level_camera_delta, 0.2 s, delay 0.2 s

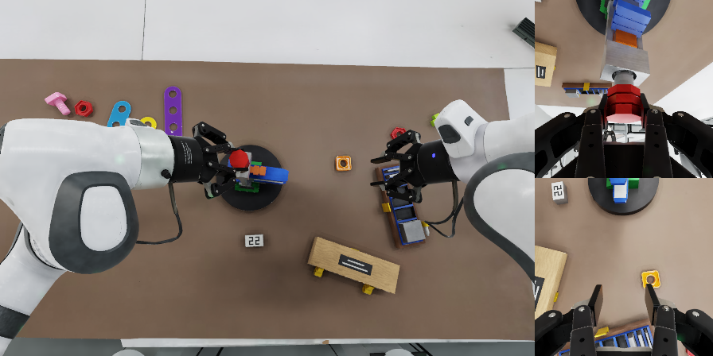R 250 563 102, -44 90 1, 10 4 99, 49. L -45 520 118, 65 74 16, -23 -1 97, 37. Camera 765, 2 99 16, 100 -2 0

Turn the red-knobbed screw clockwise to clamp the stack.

R500500500500500500499 L502515501498500502532
